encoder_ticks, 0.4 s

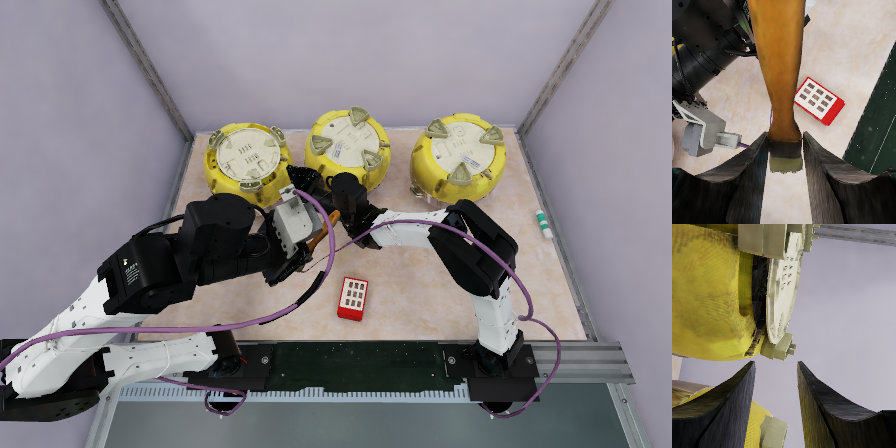R joints 49 119 72 43 -14 -97, 397 155 215, 46 89 -5, -5 8 99, 30. L joints -61 53 77 -56 -2 9, 136 93 333, 44 -72 -53, -89 -44 -14, 24. Camera -109 19 852, 50 3 -87, 1 -100 -4
2602,3404,2870,2543,1891,950,30,1357,2651,2921,1414,2030,2152,24

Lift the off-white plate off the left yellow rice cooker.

2604,3408,2875,2520,1896,956,30,1357,2651,2921,1414,2030,2152,0
